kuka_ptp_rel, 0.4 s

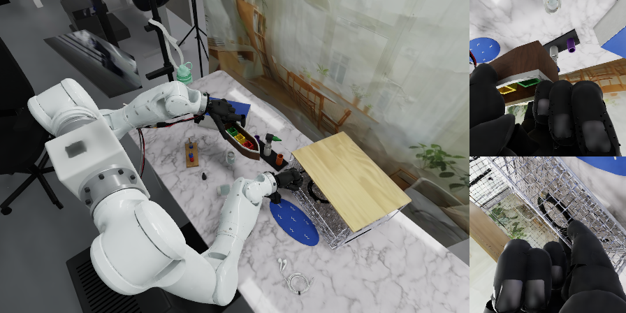R joints -76 -75 52 -80 -117 28 32, 549 -175 91, 45 -10 -89, -87 19 -46, 3, tips 12 -134 187, 20 -139 178, 11 -119 114, 15 -111 103, 21 -115 96. L joints 80 -56 -70 -124 56 9 -52, 438 99 249, -1 -44 -90, 100 0 -1, 57, tips -46 117 206, -36 184 204, -11 118 119, -7 114 105, 2 117 92. Camera 42 -428 964, 37 47 -80, 79 -61 0

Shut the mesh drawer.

R: PTP_REL {A1 1.24, A2 -0.45, A3 0.28, A4 1.71, A5 0.65, A6 -0.36, A7 -0.82}
R: GRIP(0.0)
L: GRIP(13.2)
